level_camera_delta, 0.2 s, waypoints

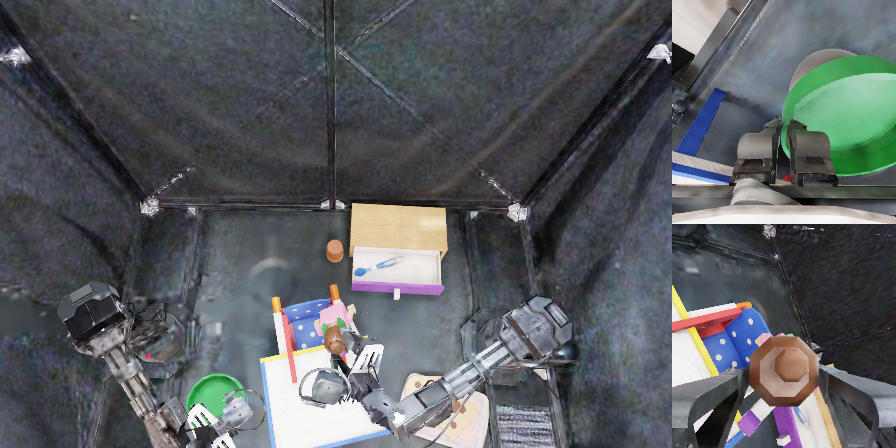R 6 928 173, -47 52 71, 33 -65 69, 50. L -242 1128 16, 23 94 25, -69 -2 72, 5. Camera 1260, 0 90 43, 100 0 0

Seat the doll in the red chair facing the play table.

R467512505518509527459 L500503502501499501495
